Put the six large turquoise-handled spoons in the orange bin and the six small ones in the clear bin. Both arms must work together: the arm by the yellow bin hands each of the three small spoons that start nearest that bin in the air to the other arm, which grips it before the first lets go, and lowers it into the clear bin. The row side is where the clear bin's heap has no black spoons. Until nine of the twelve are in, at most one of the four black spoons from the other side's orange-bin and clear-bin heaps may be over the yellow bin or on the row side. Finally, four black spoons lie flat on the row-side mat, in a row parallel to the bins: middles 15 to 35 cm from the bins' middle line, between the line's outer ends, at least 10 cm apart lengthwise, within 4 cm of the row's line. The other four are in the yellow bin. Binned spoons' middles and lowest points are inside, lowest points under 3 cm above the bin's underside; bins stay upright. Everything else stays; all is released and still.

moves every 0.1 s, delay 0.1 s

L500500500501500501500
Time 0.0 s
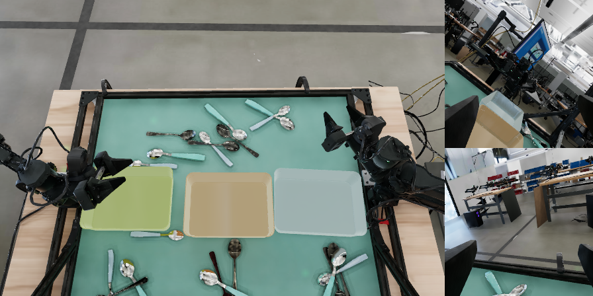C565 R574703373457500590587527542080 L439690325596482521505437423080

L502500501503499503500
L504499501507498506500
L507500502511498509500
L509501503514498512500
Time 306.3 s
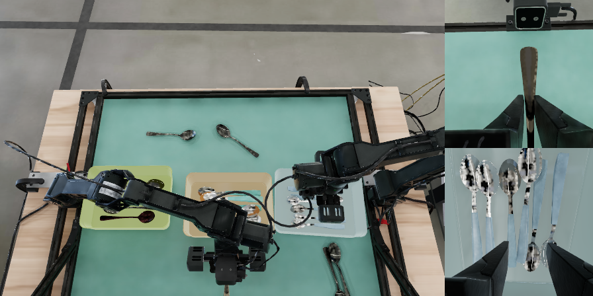C565 R564729320501600500507500600029 L497729265503582442400500496008

L492479523503487501492
L488477528503484501492
L485476531503482501492
L481476534503480501492
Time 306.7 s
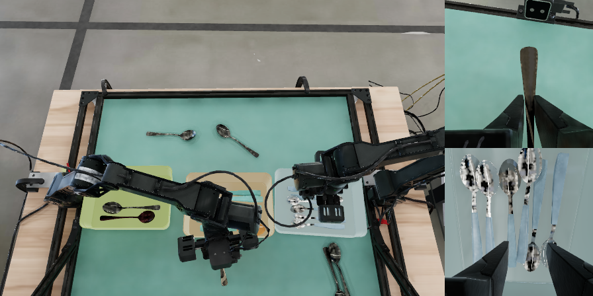C565 R564729320501600500507500600029 L493719276513584448403500475008

L476477535503479501492
L472480537503477501492
L468483538503476500492
L464487538502475500492
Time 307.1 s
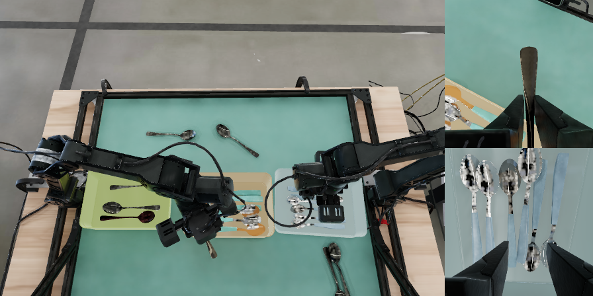C565 R564729320501600500507500600029 L482711291528587458416501447008

L462491537501474499492
L461496536500474499492
L461502534500474499492
L460506532499474498492
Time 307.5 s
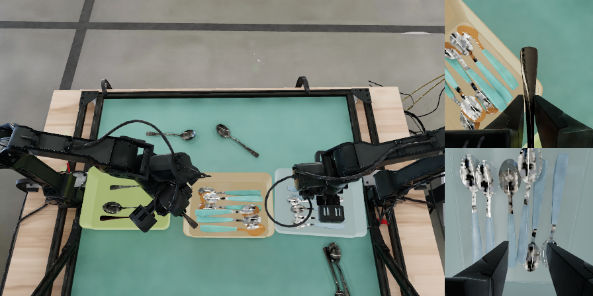C565 R564729320501600500507500600029 L466708306542586472440503420008

L461510530499475497492
L464513527498477497492
L467516524498478497492
L469517522498479497492
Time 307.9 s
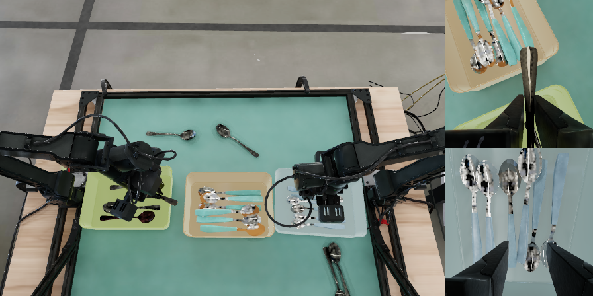C565 R564729320501600500507500600029 L451713317553584486469503405008

L473518519498481496492
L477518516498483496492
L482516513498486497492
L486513511498489498492
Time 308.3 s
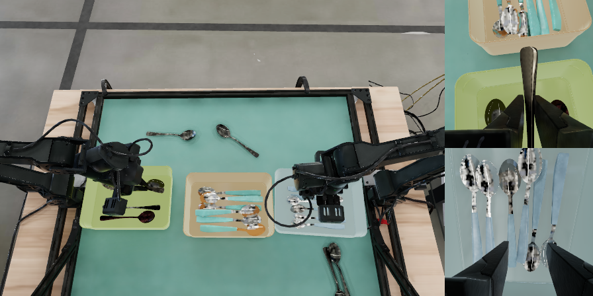C565 R564729320501600500507500600029 L441720324559581498494502400008

L490510508498492498492
L494507504499495499492
L497502501
hold
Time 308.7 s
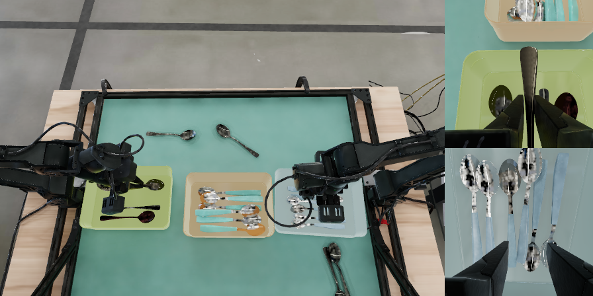C565 R564729320501600500507500600029 L439723326560580501501501400008

hold
hold
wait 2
L502505500
L505519501
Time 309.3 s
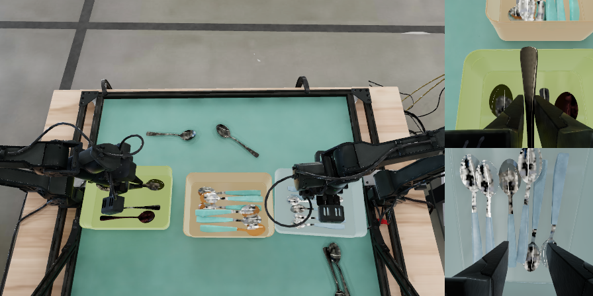C565 R564729320501600500507500600029 L439723326560580501501501400008

L507535501
L505545500500500499492
L500546500
L495540500
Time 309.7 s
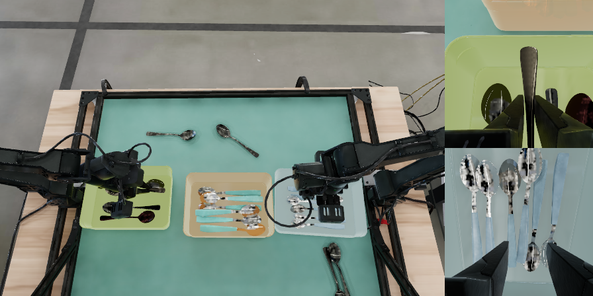C565 R564729320501600500507500600029 L441739326561579502501501400008

L495526500
L497511500
L499502500
hold
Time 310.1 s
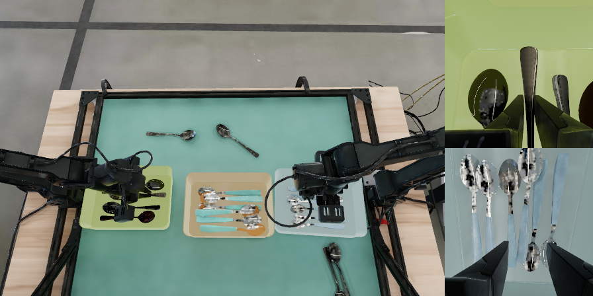C565 R564729320501600500507500600029 L439745326561579502501501400008

hold
hold
L500500500500500500519
L500500500500500500519
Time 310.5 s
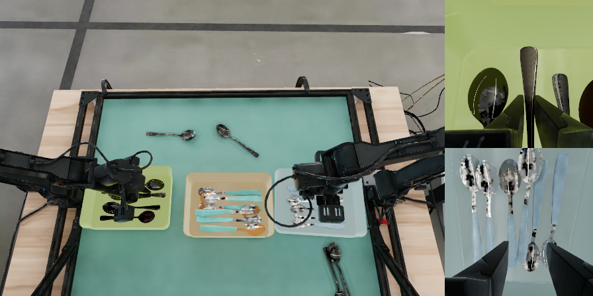C565 R564729320501600500507500600029 L439745326561579502501501400011

L500500500500500500515
hold
hold
hold
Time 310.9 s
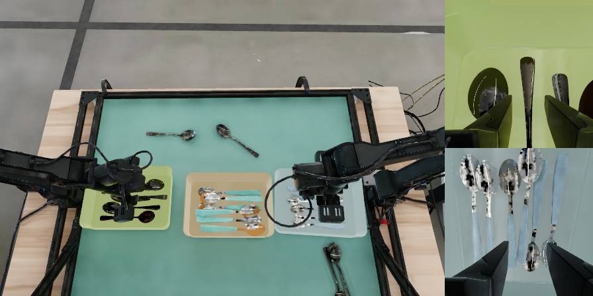C565 R564729320501600500507500600029 L439745326561579502501501400026

hold
L500495500
L500489500
L499487500
L499487500
L499488500
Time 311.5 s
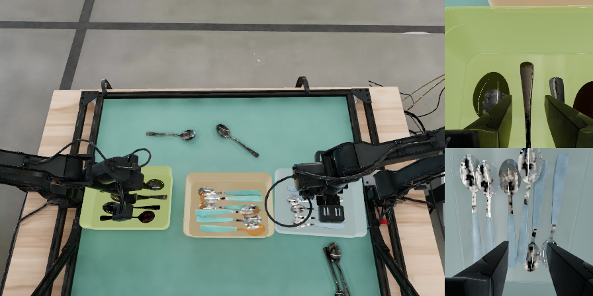C565 R564729320501600500507500600029 L439741326561579502501501400026

L499488500
L500487500
L499487500
L499487500
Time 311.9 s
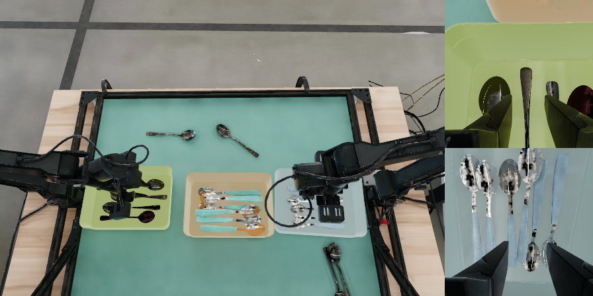C565 R564729320501600500507500600029 L439735326561579502501501400026

L500487500
L500488500
L500487500
L499493500
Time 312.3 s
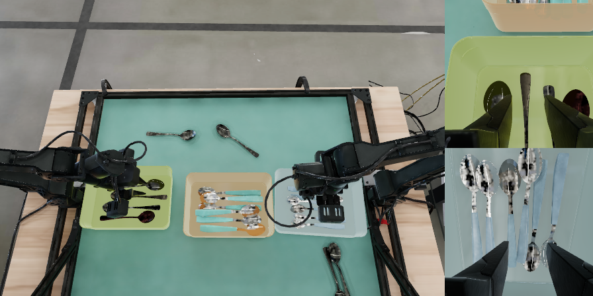C565 R564729320501600500507500600029 L439730326561579502501501400026

L500497500
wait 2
R499499498500497500500
R497500491500489500500
R493500482500479500500
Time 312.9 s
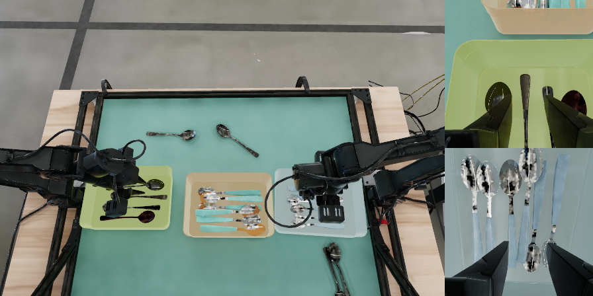C565 R564729319501600500502500600029 L439729326561579502501501400026

R491501473501470500500
R491502465501462500500
R493502457501456500500
R496503450501452500500
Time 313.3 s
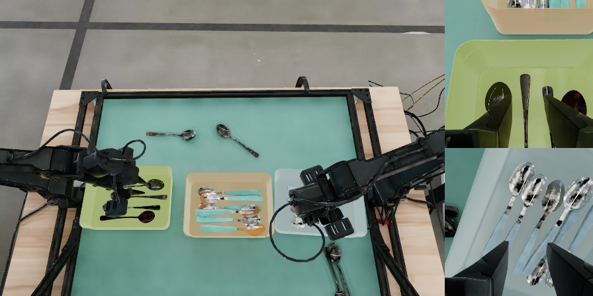C565 R560729306502600500453500588029 L439729326561579502501501400026

R501504446500449501500
R507505444500449501500
R512506445500450500500
R517506448501453500500
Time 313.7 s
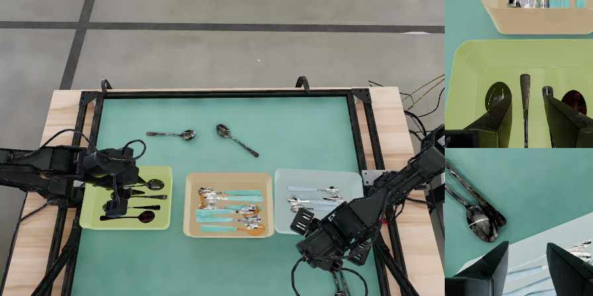C565 R562732284501600501407501536029 L439729326561579502501501400026

R519506454501459501500
R519505462500466501500
R516504472500475500500
R510503484500484500500
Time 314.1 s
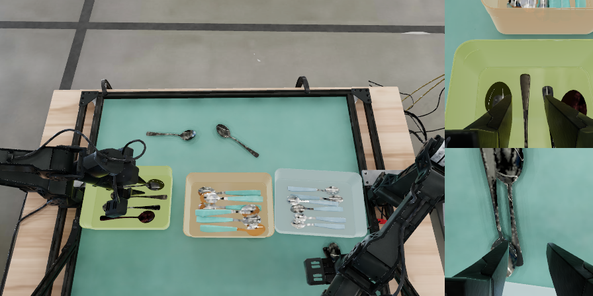C565 R569734268501600501401501487029 L439729326561579502501501400026

R504502493500494500500
hold
hold
hold
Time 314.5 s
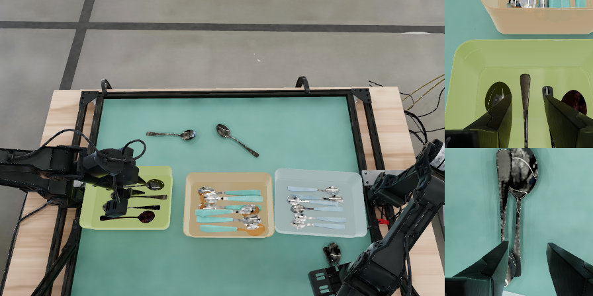C565 R570734267501600501402501482029 L439729326561579502501501400026

hold
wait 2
R502506500501500499486
R502512499501501499486
R502512499500501499491
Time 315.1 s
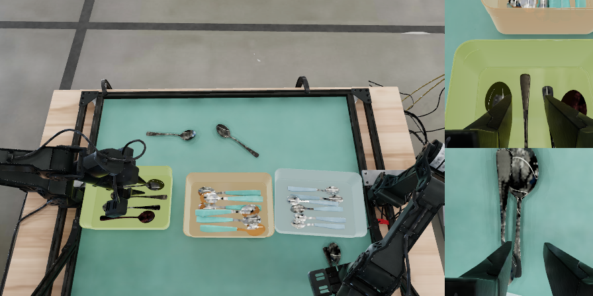C565 R570736267501600502402502482017 L439729326561579502501501400026

R502511498500501498500
R503512498
R502510498
R501509499500501498500
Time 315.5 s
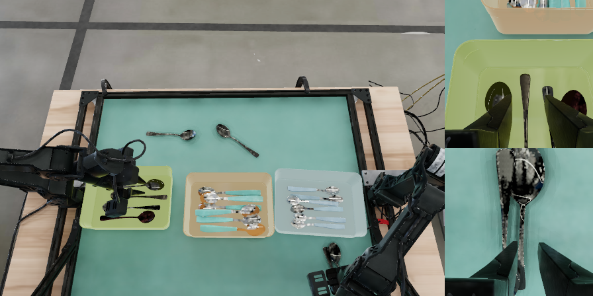C565 R571741266503600502401503483016 L439729326561579502501501400026

R501509499
R502509499500501498500
R501508500500501498500
R501507500
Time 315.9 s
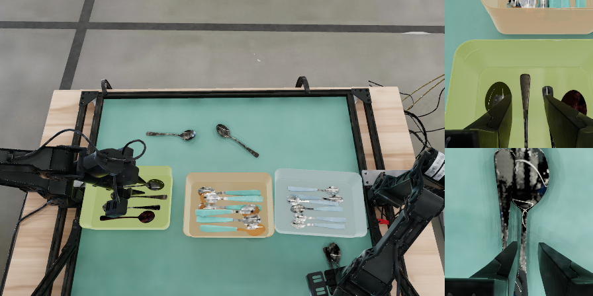C565 R571744266506600502401506484016 L439729326561579502501501400026

R501507500501501498500
R501505499
R501504499
R501504500500501499500
